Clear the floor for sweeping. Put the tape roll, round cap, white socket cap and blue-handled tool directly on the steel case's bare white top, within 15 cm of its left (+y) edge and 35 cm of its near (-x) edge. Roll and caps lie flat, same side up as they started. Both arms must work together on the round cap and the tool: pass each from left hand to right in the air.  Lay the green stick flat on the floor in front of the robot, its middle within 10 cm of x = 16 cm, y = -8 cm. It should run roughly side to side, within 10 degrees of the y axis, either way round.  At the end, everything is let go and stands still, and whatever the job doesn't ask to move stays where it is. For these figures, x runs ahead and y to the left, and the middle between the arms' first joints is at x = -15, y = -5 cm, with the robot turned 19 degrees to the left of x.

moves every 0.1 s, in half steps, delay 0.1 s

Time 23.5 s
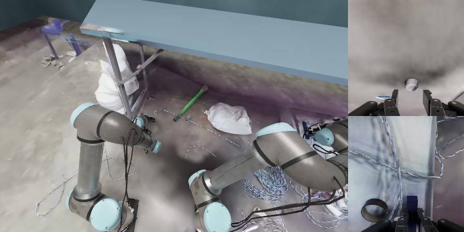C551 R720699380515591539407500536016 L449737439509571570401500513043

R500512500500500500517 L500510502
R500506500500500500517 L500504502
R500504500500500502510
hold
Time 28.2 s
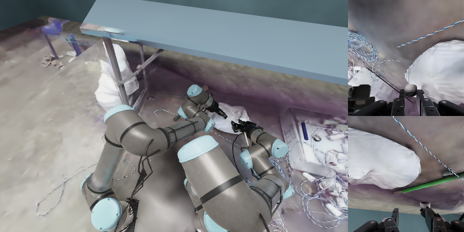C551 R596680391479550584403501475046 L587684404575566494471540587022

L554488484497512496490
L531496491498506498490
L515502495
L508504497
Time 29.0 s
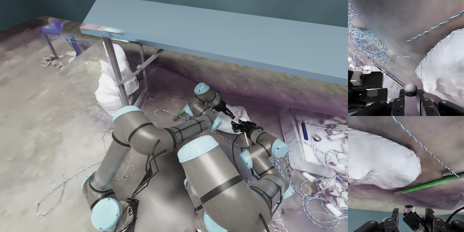C551 R597680391479550584403500475046 L596682401576564488478543588022

hold
hold
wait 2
R499514520
R499526539
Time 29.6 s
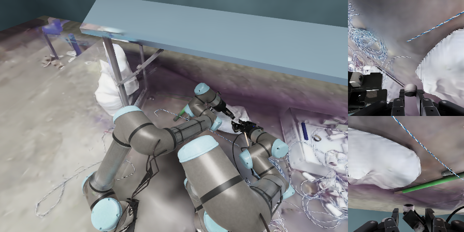C551 R597680391479550584403501475046 L596682401576564488478543588022

R494532550
R491536554
R490532550
R489526542
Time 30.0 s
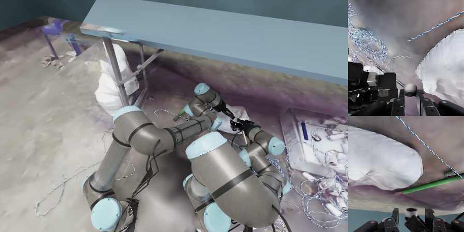C551 R597683396479550584403501475046 L596682401576564488478543588022

R491518530500500502491
R493512519500500502491
R496506511500500502491
R497504507
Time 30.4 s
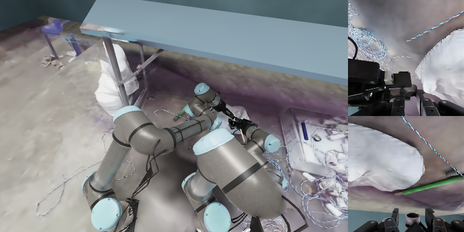C551 R596686400479550584403500476042 L596682401576564488478543588022

R498502502
hold
hold
hold
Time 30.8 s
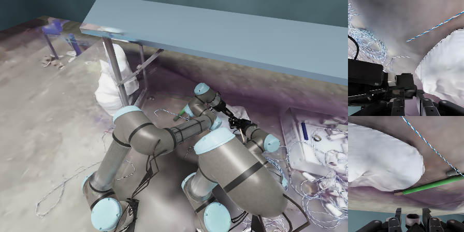C551 R595686400479550584403500476037 L596682401576564488478543588022

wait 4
R500500500500500500463
R500498500500500498463
R500498500500500498463
hold
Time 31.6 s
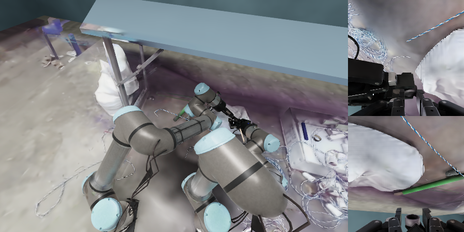C551 R595686400478550584403500475030 L596682401576564488478543588022

R500500500500500500477
R500500500500500500477
R500500500500500500477
L500500500500500500525
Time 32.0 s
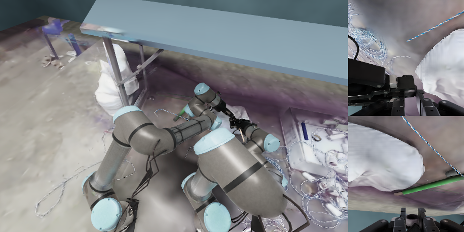C551 R595686400479550584403500475022 L596682401576564488478543588022

L500500500500500500525
L500500500500500500525
L500500500500500500525
L496478511500500500520
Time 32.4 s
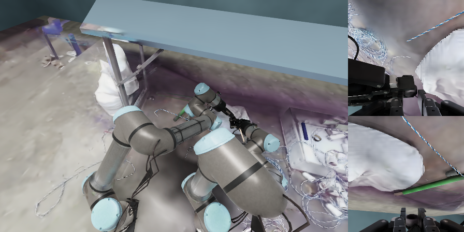C551 R595686400479550584403500475022 L596682401576564488478543588034

L492458524500500502505
R508492478 L466458561503494506500
R516482455 L443464593506486511500
R549476422500508500490 L417502620509478517500
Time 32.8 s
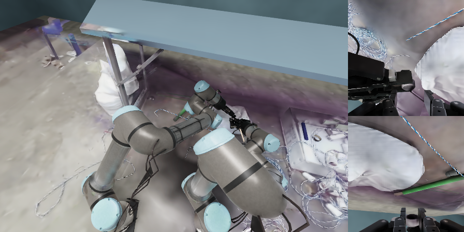C551 R596685400479550584403500475022 L595679404575565489477542588047

R580474397500514500490 L400536635512472520500
R622482396500524500490 L389564643512468524505
R655492400500530502490 L381584646513466526505
R679500408500536502490 L378598649513464526507
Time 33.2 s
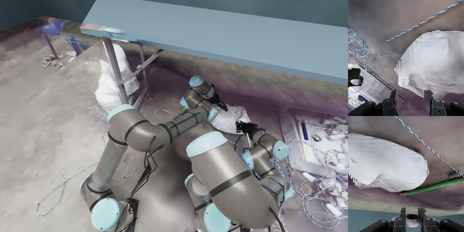C551 R605683389483550585402501480022 L584681419571571499465536586047

R694506413500538502490 L376604649513464528507
R703508418500540500490 L376606649513464528506
R707510419500542500490 L376606649513464528500
R709512419500542500490 L376604651513464528505
